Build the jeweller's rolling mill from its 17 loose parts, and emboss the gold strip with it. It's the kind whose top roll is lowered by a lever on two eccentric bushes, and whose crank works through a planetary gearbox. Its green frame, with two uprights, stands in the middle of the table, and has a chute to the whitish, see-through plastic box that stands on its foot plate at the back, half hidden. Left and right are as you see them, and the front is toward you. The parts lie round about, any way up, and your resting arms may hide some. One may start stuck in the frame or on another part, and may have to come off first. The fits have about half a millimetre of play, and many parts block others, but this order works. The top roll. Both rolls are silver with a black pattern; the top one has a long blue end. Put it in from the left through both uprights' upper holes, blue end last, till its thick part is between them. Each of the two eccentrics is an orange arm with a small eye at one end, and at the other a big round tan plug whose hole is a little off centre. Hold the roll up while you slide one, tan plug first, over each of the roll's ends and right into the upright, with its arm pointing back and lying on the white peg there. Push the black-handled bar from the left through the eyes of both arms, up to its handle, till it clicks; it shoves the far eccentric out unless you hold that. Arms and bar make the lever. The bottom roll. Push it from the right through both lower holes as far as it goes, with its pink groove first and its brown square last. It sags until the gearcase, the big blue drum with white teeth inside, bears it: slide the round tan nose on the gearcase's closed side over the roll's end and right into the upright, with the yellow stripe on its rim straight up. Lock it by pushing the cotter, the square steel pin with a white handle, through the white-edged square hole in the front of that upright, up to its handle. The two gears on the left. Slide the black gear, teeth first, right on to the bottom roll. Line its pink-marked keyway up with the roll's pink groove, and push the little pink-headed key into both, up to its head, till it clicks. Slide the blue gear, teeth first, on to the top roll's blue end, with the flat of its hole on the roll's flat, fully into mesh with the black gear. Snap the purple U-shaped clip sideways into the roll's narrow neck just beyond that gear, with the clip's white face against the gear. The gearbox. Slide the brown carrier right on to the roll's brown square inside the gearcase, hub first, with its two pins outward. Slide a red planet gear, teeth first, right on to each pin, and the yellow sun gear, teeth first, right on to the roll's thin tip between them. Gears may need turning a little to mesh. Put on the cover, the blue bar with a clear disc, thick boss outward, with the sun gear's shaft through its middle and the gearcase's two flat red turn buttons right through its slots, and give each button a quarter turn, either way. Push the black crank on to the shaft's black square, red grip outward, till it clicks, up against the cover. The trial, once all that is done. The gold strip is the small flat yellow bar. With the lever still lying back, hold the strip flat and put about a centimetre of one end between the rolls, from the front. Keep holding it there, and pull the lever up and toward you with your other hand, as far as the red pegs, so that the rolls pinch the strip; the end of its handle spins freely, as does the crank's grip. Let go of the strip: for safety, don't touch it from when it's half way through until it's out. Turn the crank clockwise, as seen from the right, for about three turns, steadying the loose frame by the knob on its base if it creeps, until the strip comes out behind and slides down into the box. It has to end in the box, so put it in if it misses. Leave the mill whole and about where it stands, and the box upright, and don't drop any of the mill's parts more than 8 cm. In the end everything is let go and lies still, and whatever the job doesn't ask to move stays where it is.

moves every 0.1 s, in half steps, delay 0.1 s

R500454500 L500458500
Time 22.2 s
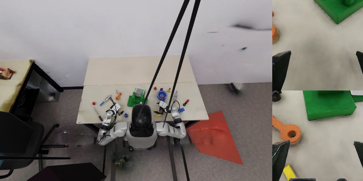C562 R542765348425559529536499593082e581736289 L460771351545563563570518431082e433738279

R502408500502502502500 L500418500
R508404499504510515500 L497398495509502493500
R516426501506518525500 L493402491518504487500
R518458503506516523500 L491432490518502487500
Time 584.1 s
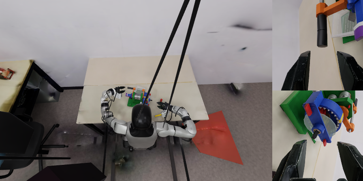C562 R543745350424547545468413537039e588714286 L472739385582533547492588453033e439731322

R505538497509478459500
R512538500509480457500
R516536503509482457500
R519536505508484455500
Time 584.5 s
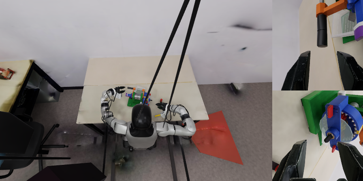C562 R543751350432562539443422526039e588714290 L472739385582533547492588453033e439731322

R521536506508486455500
R525534508508488455500
R529534511510488455500
R530532513510488455500
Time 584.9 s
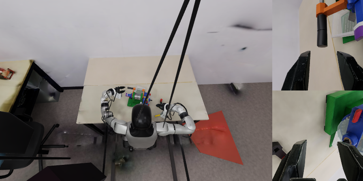C562 R546758352450578537420442515039e588714294 L472739385582533547492588453033e439731322

R532534514508490453500
R534532516508490455500
R536532516508492455500
R536530514507492457500
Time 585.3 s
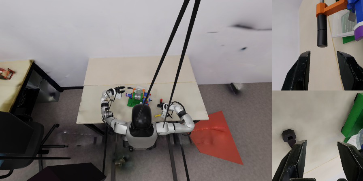C562 R551763354470587539407465506039e588715297 L472739385582533547492588453033e439731322

R530524513507494461500
R526520513506494466500
R519510509503496480500
R517508507503498484500
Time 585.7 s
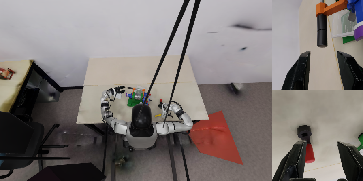C562 R554766356484590541402481502039e587717300 L472739385582533547492588453033e439731322

R517506507503498484500
R518506511505498481500
R516506513505496481500
R516508511505496481500
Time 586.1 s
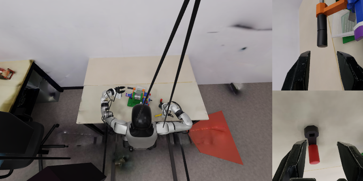C562 R556768357491590542401490501039e587719301 L472739385582533547492588453033e439731322

R514504511503498484500
R511502506502500490500
R505498505
R506498503
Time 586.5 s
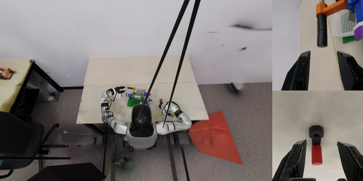C562 R557769357497590543400497499039e586720302 L472739385582533547492588453033e439731322

R505498505
R503498505
R504498503
R505498505
R505496505
R505496505
R503496505
R503496505
R503496505
R503496505
R503496505
R504498503
R504498503
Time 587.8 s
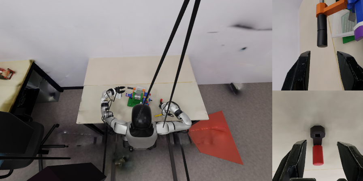C562 R558769357498590543400498499039e586720302 L472739385582533547492588453033e439731322

R501498504
R502498502
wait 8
R501512506
R502524513
R503532517
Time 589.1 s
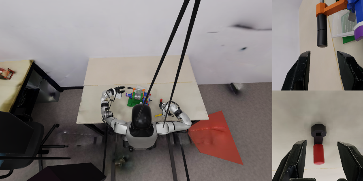C562 R558770359498590544400498500039e586721303 L472739385582533547492588453033e439731322

R502530514
R502524511
R501516506
R501514504
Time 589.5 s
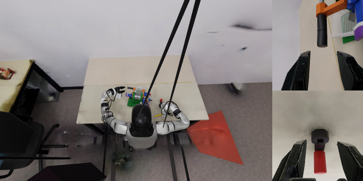C562 R558775361499590544400499500039e584724304 L472739385582533547492588453033e439731322

R499514506
R499516508500500500500
R498516510
R499514508
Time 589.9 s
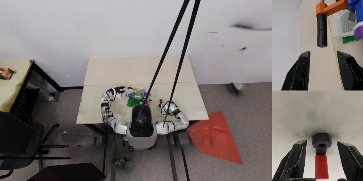C562 R559777362499590544400499500039e584725305 L472739385582533547492588453033e439731322

R499510504500500498461
R498506502500500500461
R496502501500500500476
R496502499500500500477
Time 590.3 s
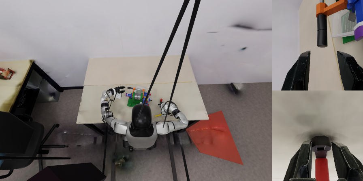C562 R559778363499590544400499500024e583726305 L472739385582533547492588453033e439731322

R496502499500500500477
R494502499
R494502499
R494502499
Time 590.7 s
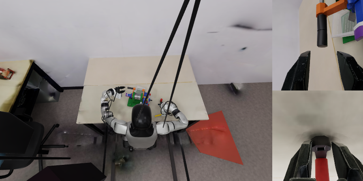C562 R559778363500590544400500501024e583727305 L472739385582533547492588453033e439731322

R494502499
R494502499
R494502499
R494502499
R494502499
R496502497
R496502497
R496502497
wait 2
R498488500
R500476500
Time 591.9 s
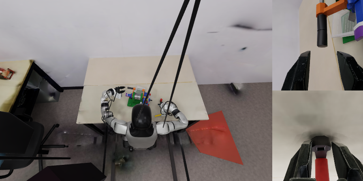C562 R558778363500590545400500500024e583726305 L472739385582533547492588453033e439731322

R500464500
R504458503
R493466503498510514490
R486474502491518527490
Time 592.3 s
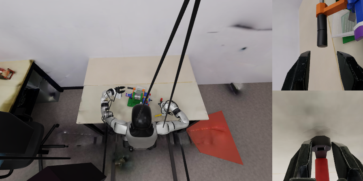C562 R558773362499590543400498501024e584724306 L472739385582533547492588453033e439731322

R483478505488524536490
R485478506487526540490
R485480506487526540490
R483478505487526540490
